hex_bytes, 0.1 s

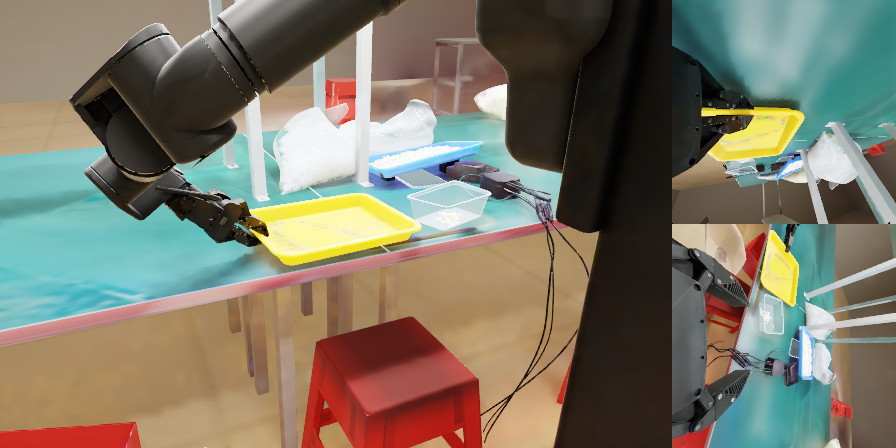R 481 235 1027, -54 58 61, 76 4 65, 108. L -157 411 942, 45 59 67, 57 -77 30, 11. Camera 448, 0 38 92, 100 0 0

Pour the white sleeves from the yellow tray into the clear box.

8008008008008008000007FF7F480D800800800FFF
